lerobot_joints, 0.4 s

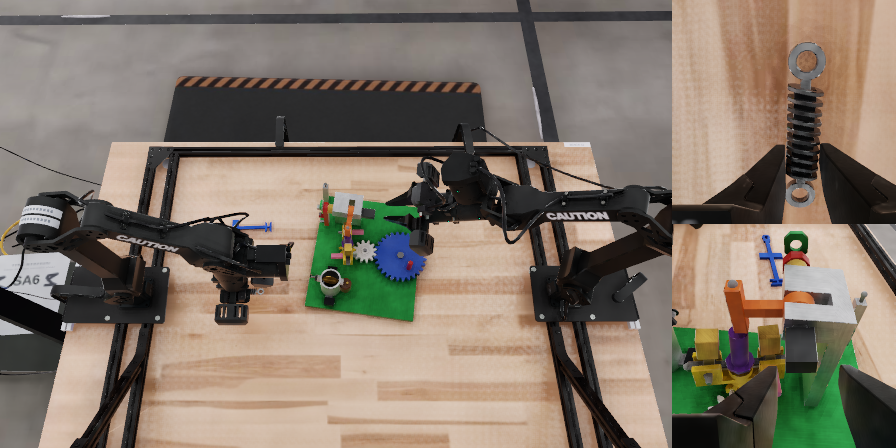R joints -23 78 39 9 -9 -13, 133 -84 156, 19 84 -50, 98 -15 12, 27. L joints 0 86 48 -53 0 0, -1 232 52, 0 1 -100, -100 0 0, 13. Camera -306 25 1042, 42 0 -91, 0 -100 -1
{"right_j1.pos": -22.5, "right_j2.pos": 78.3, "right_j3.pos": 38.6, "right_j4.pos": 9.4, "right_j5.pos": -9.3, "right_j6.pos": -13.4, "right_grip.pos": 34, "left_j1.pos": -0.1, "left_j2.pos": 85.8, "left_j3.pos": 48.2, "left_j4.pos": -52.5, "left_j5.pos": 0.5, "left_j6.pos": -0.1, "left_grip.pos": 17}

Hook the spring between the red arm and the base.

{"right_j1.pos": -22.5, "right_j2.pos": 78.3, "right_j3.pos": 38.6, "right_j4.pos": 9.4, "right_j5.pos": -9.3, "right_j6.pos": -13.4, "right_grip.pos": 39, "left_j1.pos": -0.1, "left_j2.pos": 85.8, "left_j3.pos": 48.5, "left_j4.pos": -52.5, "left_j5.pos": 0.5, "left_j6.pos": -0.1, "left_grip.pos": 0}
